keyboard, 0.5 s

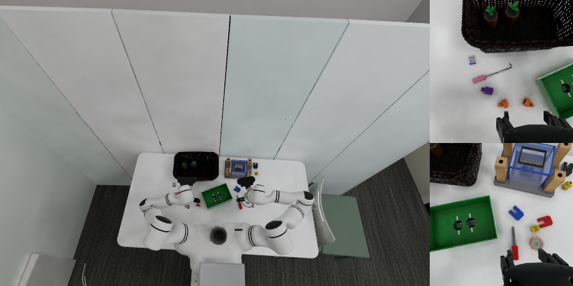R 191 1349 392, -10 97 20, 97 5 22, 48. L -122 1333 376, 0 99 17, 100 0 -3, 62. Camera 1462, 1 86 50, 100 -1 0

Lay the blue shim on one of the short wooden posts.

R> a3 f24 w35 i5 q18 j3 x1
